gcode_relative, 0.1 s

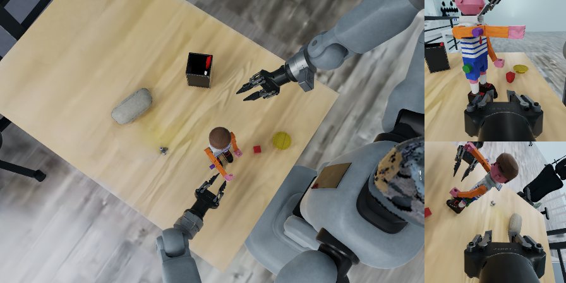R 412 -128 248, 52 59 -62, 74 6 67, 35. L 330 104 84, 0 -93 -37, -100 0 0, 30. Camera 251 250 1356, 14 -18 -97, -82 -57 -1

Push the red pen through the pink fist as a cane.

T1 G91 G1 X12.9 Y-6.5 Z3.7 A-1.2 B1.6 C-1.2 S35.7
T2 G91 G1 X0.0 Y0.0 Z0.0 A0.0 B0.0 C0.0 S31.0
